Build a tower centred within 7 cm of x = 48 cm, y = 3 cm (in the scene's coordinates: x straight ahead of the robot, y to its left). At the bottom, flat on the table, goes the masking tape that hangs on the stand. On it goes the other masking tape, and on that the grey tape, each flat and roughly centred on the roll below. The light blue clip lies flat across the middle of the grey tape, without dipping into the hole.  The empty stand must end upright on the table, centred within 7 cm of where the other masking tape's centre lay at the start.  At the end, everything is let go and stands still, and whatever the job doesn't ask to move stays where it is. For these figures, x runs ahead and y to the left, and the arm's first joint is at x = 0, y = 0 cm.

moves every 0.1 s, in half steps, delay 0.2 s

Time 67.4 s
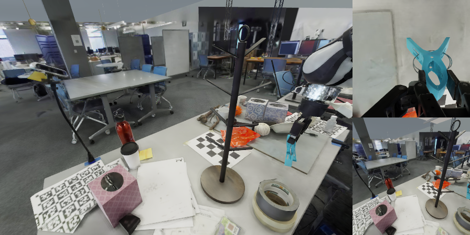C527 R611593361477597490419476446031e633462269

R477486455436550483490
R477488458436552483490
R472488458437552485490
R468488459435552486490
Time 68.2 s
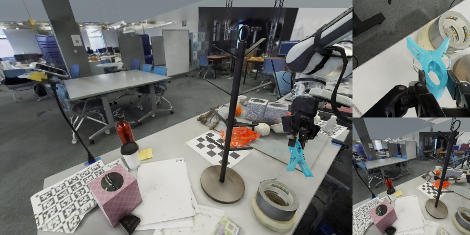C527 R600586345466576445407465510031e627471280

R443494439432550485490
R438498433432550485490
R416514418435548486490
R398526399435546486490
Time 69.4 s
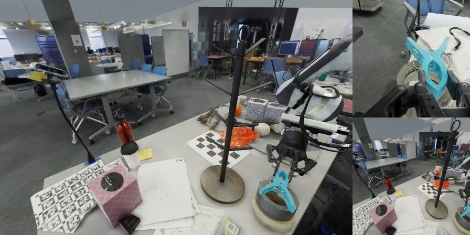C527 R576595322437535430425495566031e621483290

R502502496495504489490
R502502496495504489490
R502504496495504489490
R502504496495504489490
R504504495495504489490
R504504495495504489490
R504504495495502489490
R504504495495502489490
R504504495495502489490
R504504495495502489490
R504504495495502489490
R503502493496502490490
R503502493498500492490
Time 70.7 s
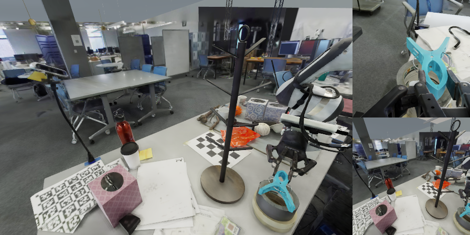C527 R576595322437536431425497566031e621483290

R502500492
R505498492
R505498492
R505498492
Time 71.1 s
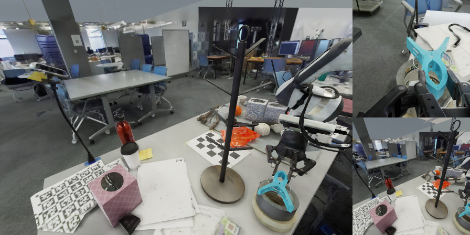C527 R575596323437536431426499567031e621483290

R505498492
R505498492
R505498492
R503496493
R500496496
R500496496
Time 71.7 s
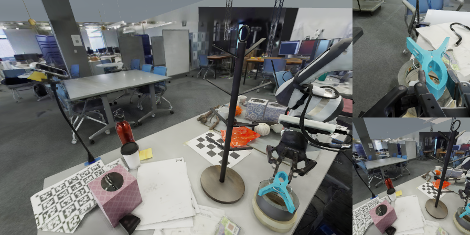C527 R576596322438537431425500567031e621483290

R498496497
R500498496
hold
hold
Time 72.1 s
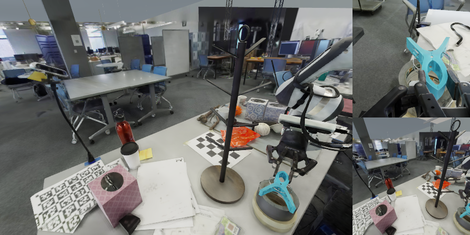C527 R576596322438537430425501566031e621483289

hold
R499506498500502504490
R500512500500504507490
R500514500501506509490
R499518503502506511490
R500520507503506512490
R497520511502506511490
R497522511502506511490
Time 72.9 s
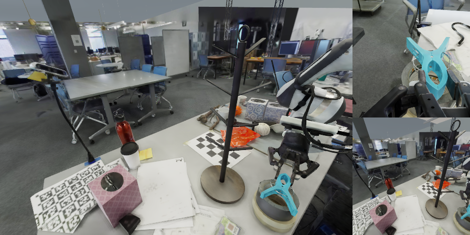C527 R577597320438537431426500567031e622482289

R496526512501504509490
R496526512501504509490
R496528512501504509490
R495530515501504509490
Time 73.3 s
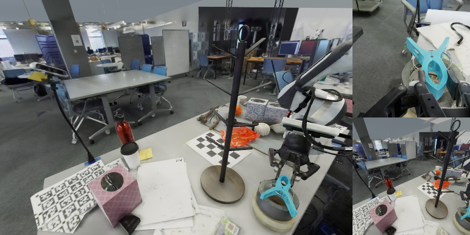C527 R577598320437536431426499568031e622483290

R495528515501504509490
R495524515500502507490
R496518517501502506490
R494516518502502508490
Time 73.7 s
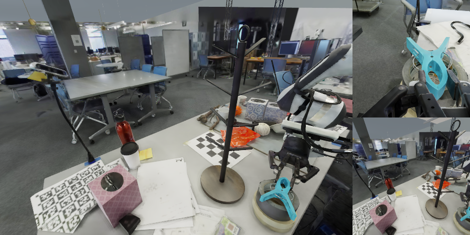C527 R577600320436536432427499568031e621484291

R495514519502502508490
R495512519502502508490
R495512519502502508490
R494512518502502508490
R494512518501502506490
R494512518501502506490
R494512518501502506490
R494512518501502506490
R494512518501502506490
R496512517501502506490
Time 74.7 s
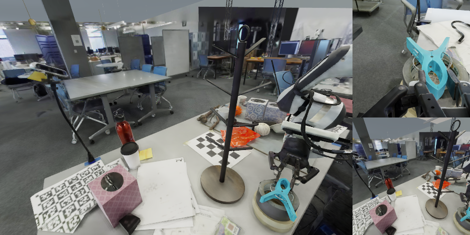C527 R577601320436536432427499568031e621484291

R498512513
R500500500500500500490
R500500500
hold
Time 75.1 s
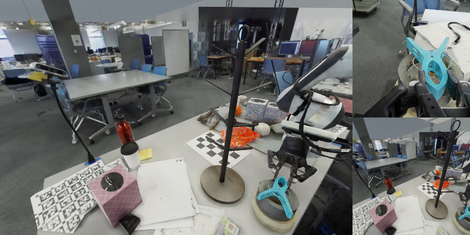C527 R576601321435535432427497569031e622485292

hold
R500500500500500500531
R500500500500500500531
R500500500500500500531
R500500500500500500522
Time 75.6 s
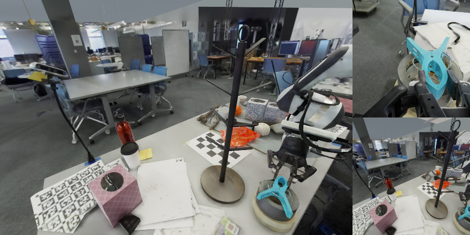C527 R576601321435535433427497569035e622485292

R500500500500500500514
R500500500500500500505
hold
hold
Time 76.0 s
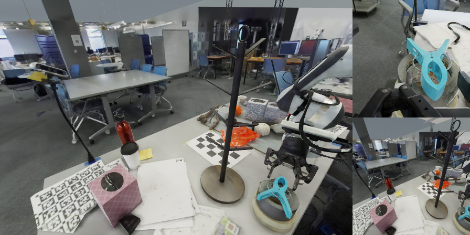C527 R576601321435535433427497569062e622485292

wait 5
R507482503
R511464510
R520428518
R528396523
R529394520
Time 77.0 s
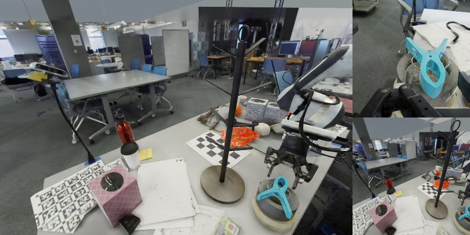C527 R577600323434535433428496569062e622485292

R526404512
R520434502
R514460492495498496500
R513478487493498497500
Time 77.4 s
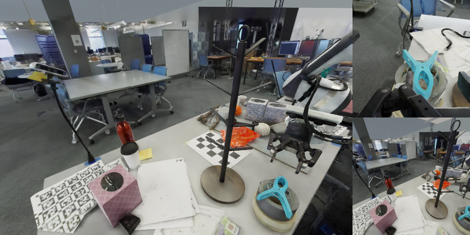C527 R579588328434535434428495569062e625480289

R512484485493498497500
R512484485493498497500
R512484485493498497500
R512484485494498499500
R510484487
R510486487
R510486487
R510486487
R510486487
R510486487
R509486488
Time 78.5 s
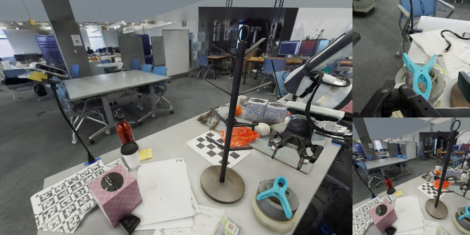C527 R580586328434536434428495569062e626479289

R506486491
R501488494
R500490496
R499492494
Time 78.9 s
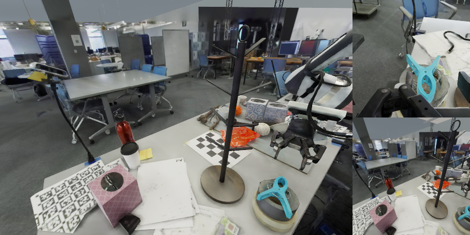C527 R581586327435535432427497568062e627479289

R499492494
R499492494
R500492496
R500492496
R500494496
R501494497
R501496497
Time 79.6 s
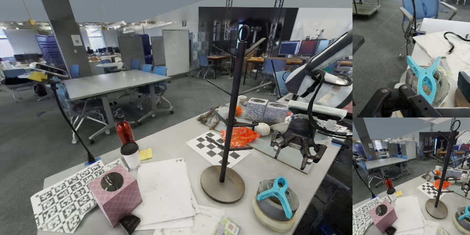C527 R581585327435534432427497568062e627478289

R501496497
R499496498
R499496498
hold
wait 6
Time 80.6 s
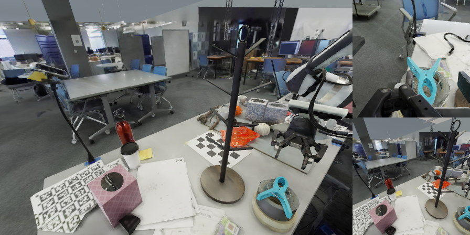C527 R581584326435534432427497569062e627478288

hold
hold
hold
hold
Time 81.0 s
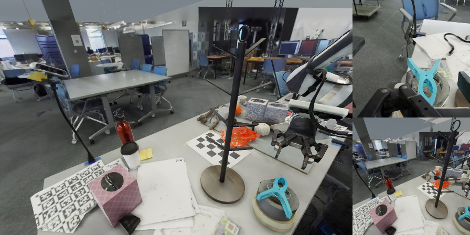C527 R581584326435534432427497569062e628478288

done
